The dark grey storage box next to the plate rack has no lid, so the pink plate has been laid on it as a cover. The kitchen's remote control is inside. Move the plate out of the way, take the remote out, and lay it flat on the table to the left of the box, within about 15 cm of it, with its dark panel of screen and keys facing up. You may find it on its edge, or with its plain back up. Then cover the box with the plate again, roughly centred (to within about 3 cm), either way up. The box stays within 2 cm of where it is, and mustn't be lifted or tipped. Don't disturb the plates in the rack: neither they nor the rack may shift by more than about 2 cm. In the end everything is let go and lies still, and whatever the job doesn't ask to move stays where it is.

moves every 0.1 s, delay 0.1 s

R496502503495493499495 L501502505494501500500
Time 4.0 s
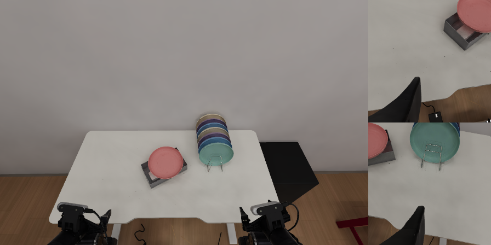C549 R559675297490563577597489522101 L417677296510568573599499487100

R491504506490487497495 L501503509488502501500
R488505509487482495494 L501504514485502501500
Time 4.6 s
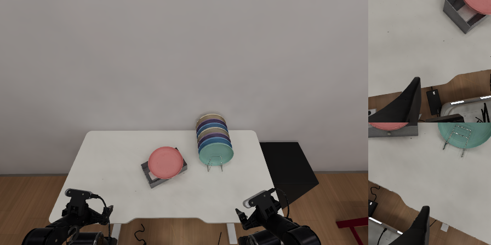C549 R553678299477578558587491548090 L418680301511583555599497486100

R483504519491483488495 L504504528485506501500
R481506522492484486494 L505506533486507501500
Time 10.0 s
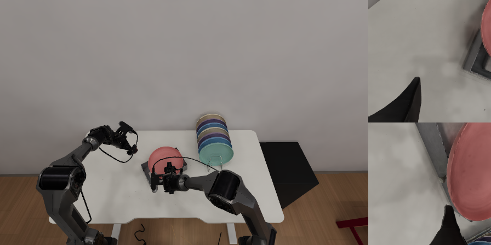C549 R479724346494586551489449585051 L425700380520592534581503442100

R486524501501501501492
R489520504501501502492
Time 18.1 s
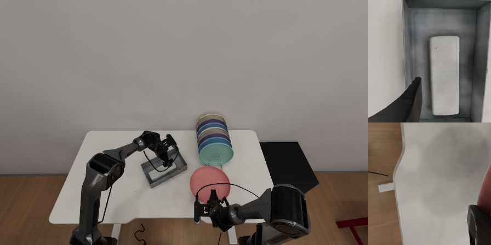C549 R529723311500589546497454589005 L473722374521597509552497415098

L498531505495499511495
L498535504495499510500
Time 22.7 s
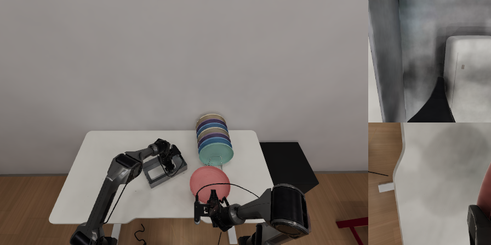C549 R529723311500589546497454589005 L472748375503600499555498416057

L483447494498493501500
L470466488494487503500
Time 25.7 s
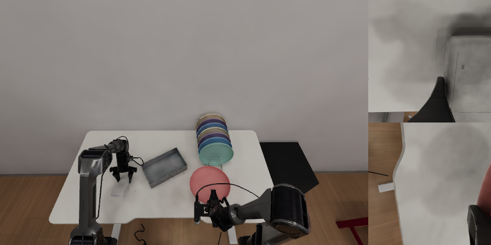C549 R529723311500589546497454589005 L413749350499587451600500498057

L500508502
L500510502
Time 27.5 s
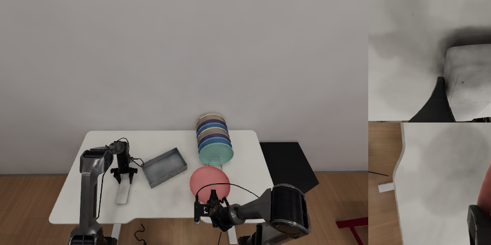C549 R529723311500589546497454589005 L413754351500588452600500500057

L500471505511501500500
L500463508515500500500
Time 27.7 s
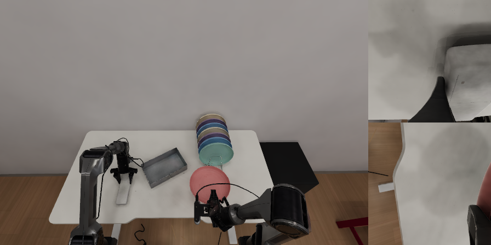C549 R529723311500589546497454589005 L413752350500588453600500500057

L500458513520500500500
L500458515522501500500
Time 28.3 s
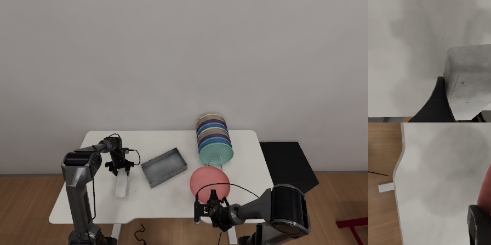C549 R529723311500589546497454589005 L413735355500597476600500501057

L501472536527501500500
L501475538527501500500
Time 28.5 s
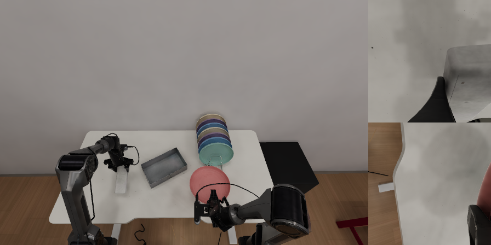C549 R529723311500589546497454589005 L413729360501600491600500501057

L501477537528501500500
L501477538528502500500
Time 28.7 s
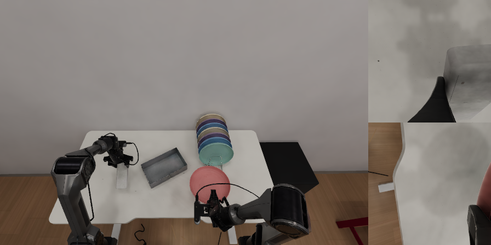C549 R529723311500589546497454589005 L413726365501600504600499501057

L501476538529502500500
L501475540528502501500
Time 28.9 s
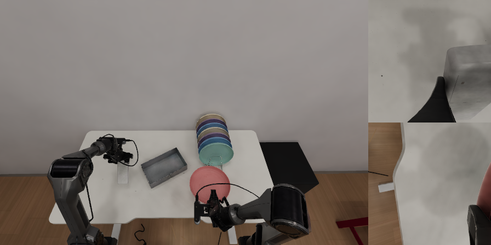C549 R529723311500589546497454589005 L413724369501599514600499501057

L501474542528502501500
L502476544529501501500
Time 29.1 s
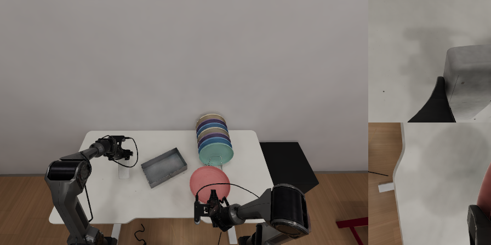C549 R529723311500589546497454589005 L413720375501596529600499501057

L502478545529502501500
L503482547530502500500
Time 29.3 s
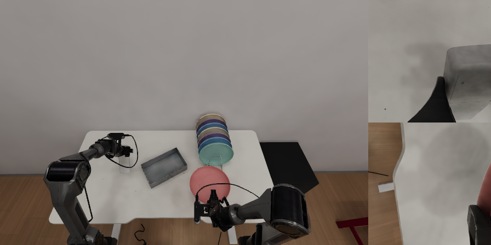C549 R529723311500589546497454589005 L412718381500591542600499502057

L504485549530502500500
L504491551529502500500
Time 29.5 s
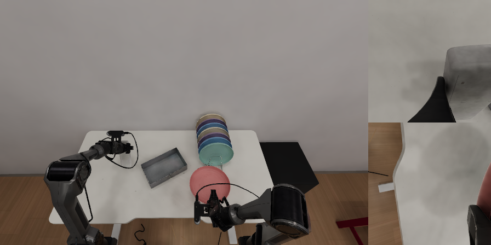C549 R529723311500589546497454589005 L412716388500584554600499501057

L503495551528502501500
L501494539522501502500
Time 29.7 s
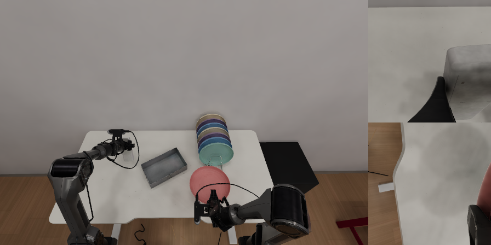C549 R529723311500589546497454589005 L413717395501576565600498501057

L500491541523500501500
L501488547525501501500
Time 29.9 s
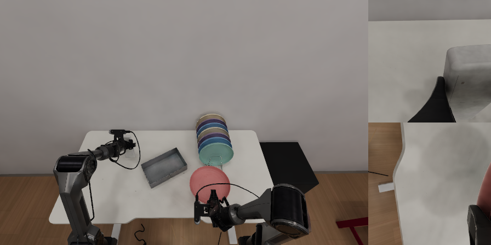C549 R529723311500589546497454589005 L413719400501571571600498501057

L502487541522501501500
L502486543523501501500
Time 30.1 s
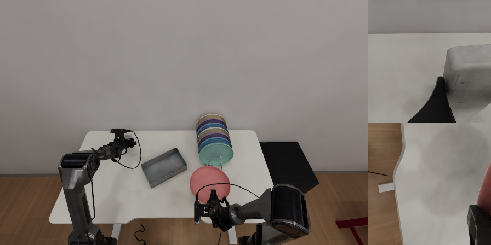C549 R529723311500589546497454589005 L413720406500563577600499501057

L502486546525501501500
L503485539522501501500
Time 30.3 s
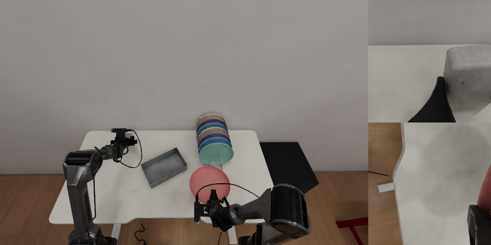C549 R529723311500589546497454589005 L412720411500557582600499501057

L503485540524502501500
L503485544526502501500
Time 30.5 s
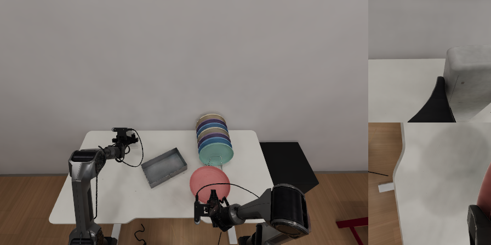C549 R529723311500589546497454589005 L412721417499549587600499501057

L503483538523502500500
L503483538524501500500
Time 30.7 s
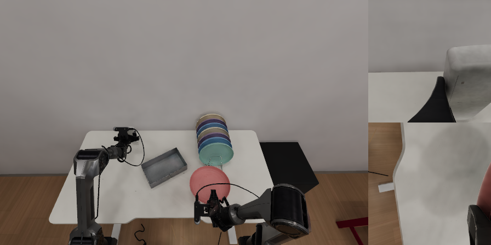C549 R529723311500589546497454589005 L413722423500540591600499501057

L503482542525501500500
L503481535522501501500
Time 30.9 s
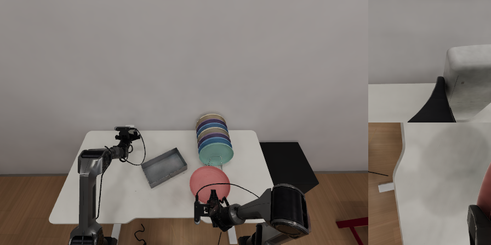C549 R529723311500589546497454589005 L413723428500532595600499500057

L503492511516501501500
L502503491511501501500
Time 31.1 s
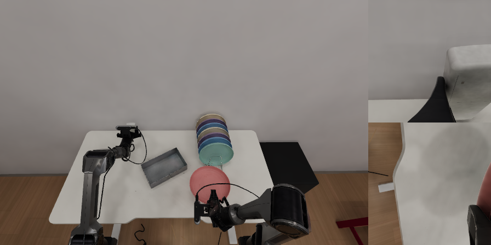C549 R529723311500589546497454589005 L413724433500525597600499500057

L502500490509501501500
R487499508 L502499485506501501500
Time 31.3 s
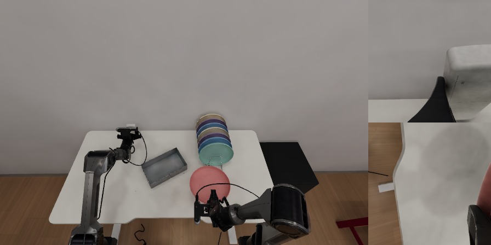C549 R529723311500589546497454589005 L413725431500521598600499500057

R475499516501499500496 L502498480503501501500
R465499522502499500496 L502501474
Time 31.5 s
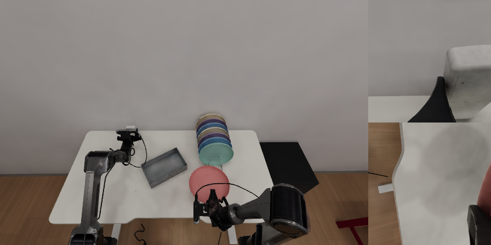C549 R528723312500589546497454589005 L413726430500520598600499500057

R473500517 L501499480501501501500
R473501518502499499496 L501499479501501501500
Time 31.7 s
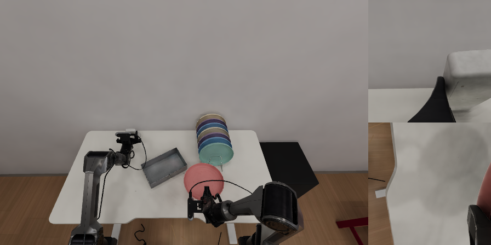C549 R520722316498588547497453588005 L413727425500520598600499501057

R472501520502499499497 L501500476500501501500
R467501523502499500496 L502501471500501501500
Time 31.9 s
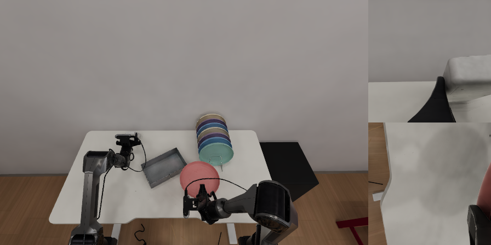C549 R516722318497588548496452588005 L413729421500522597600499501057

R474500518 L502497478
R474501518502499499497 L502496479499501501500
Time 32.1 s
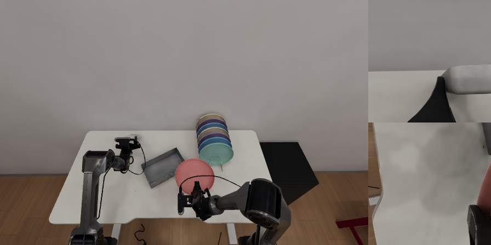C549 R510722322496587549495451587005 L413731416500525597600500501057

R472501520 L501497479496501501500
R467501524502499499496 L501498476494501501500
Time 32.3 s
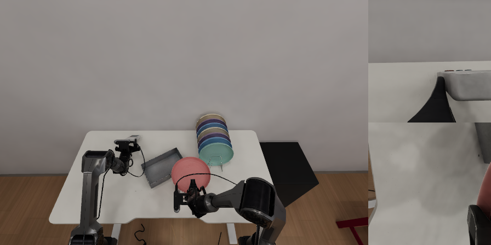C549 R505723325496587550494450586005 L413732413500528596600500501057

R474500519 L501497482496501501500
R474500518502499500497 L502501479494501501500
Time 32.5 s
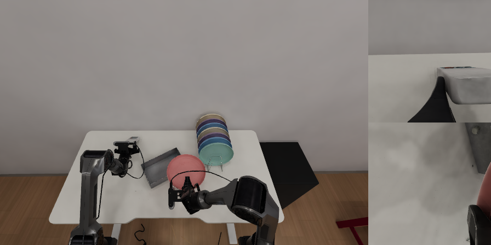C549 R500723328495586551494449586005 L413733409500533595600500501057

R471500520 L501505476493501501500
R466500523502499500496 L501508471491501501500
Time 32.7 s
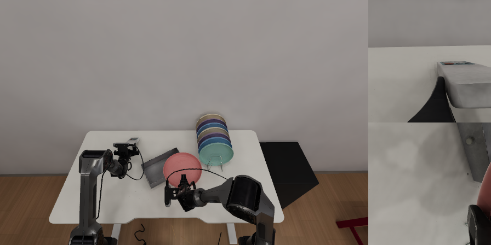C549 R497723330495586551493448585005 L413734406500535594600500501057

R474500518 L501506477493501500500
R474501518502499500496 L501507475492501500500
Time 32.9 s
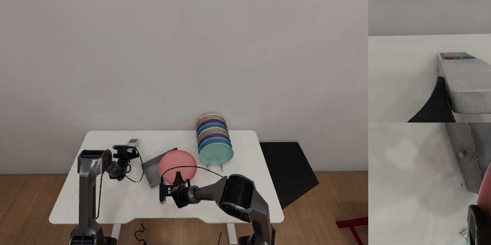C549 R489723335494585553493447584005 L413737401500542591600500501057

R471501520 L501511472491501501500
R466500524502499500497 L501515466488501501500
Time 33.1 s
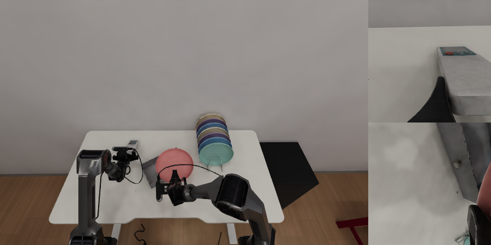C549 R485723337493584554492446584005 L413738397500547589600500501057

R475500517 L501509476492501500500
R477502516501499500497 L501509476492501500500
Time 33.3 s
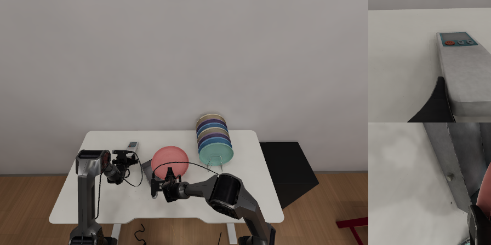C549 R479723341493583555491445583005 L413742391500553584600500501057

R475505517501499500497 L501512473491501500500
R473505518 L502513471490501500500
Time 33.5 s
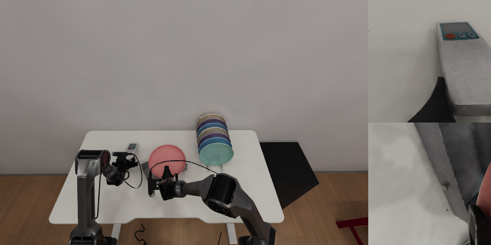C549 R476724343492583556491444582005 L413744387500558581600500501057

R481514513 L502515469489501500500
R490520507 L502514470489501500500
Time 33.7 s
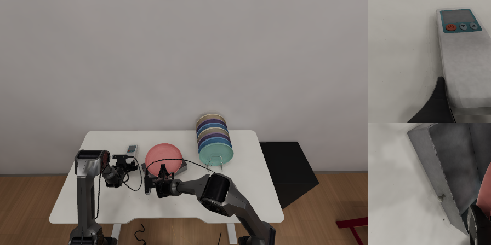C549 R471725346492582556490443582005 L413747382500564577600500501057

R497523504 L501513472490501500500
R497519503 L501510478492501500500
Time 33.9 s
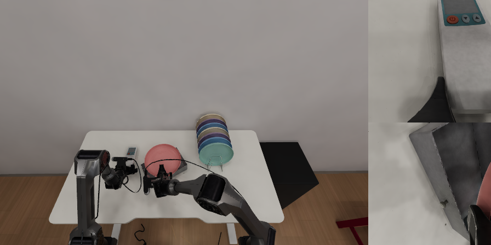C549 R470728347493583556490444582005 L413749379500567574600500501057

R494515503 L501505487496501500500
R494513503501499503496 L502500495
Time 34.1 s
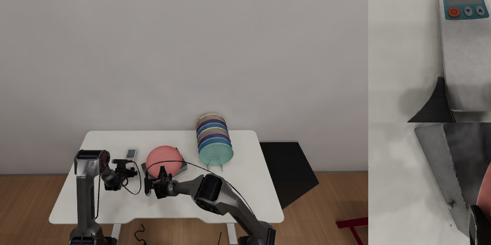C549 R471733347495583556490444582005 L413752374500572569600500501057

R494511502501499503496 L502497499
R495510502 L502496499
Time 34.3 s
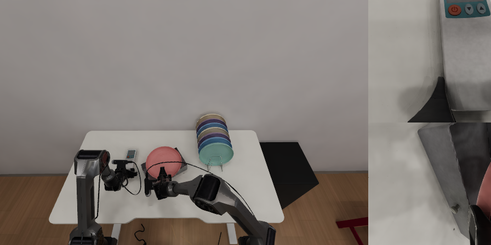C549 R471735347494583556490444582005 L413753373500573568600500501057

R496509501 L502496499
R497510501 L502496500
